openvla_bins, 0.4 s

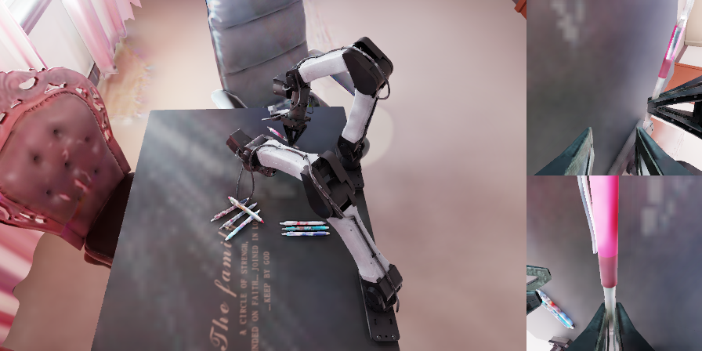R 101 -120 1154, -14 88 45, 57 -30 77, 8. L 47 -64 1114, 42 -14 90, 31 -91 -28, 36. Camera 948, 0 -57 -82

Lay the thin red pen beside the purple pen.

127 144 121 120 121 121 6 127 125 130 131 129 129 95
